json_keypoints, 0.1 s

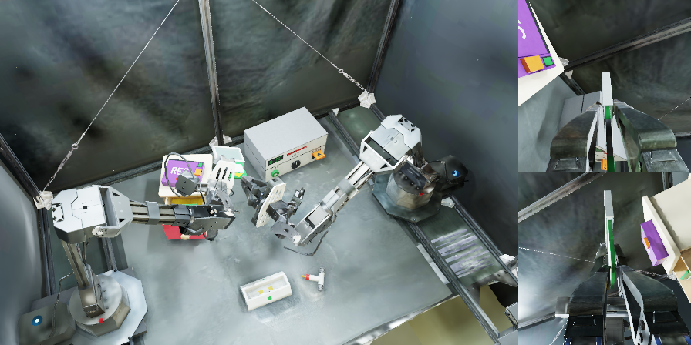R 124 26 200, 97 24 0, -10 37 -92, 4. L 207 62 207, 94 -25 -22, 11 -39 91, 10. Camera -480 242 1075, 56 -24 -80, -39 -92 0
{"right": {"points": [8.1, -3.8, 200.0, 125.6, 21.0, 211.0, 123.2, 30.2, 188.5]}, "left": {"points": [93.7, 92.9, 234.0, 208.3, 56.7, 220.8, 204.9, 68.3, 193.4]}}

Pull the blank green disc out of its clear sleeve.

{"right": {"points": [-4.8, -1.7, 201.2, 112.0, 26.2, 210.2, 110.0, 33.5, 191.7]}, "left": {"points": [92.8, 89.6, 228.7, 206.5, 53.8, 212.0, 204.6, 61.9, 193.8]}}
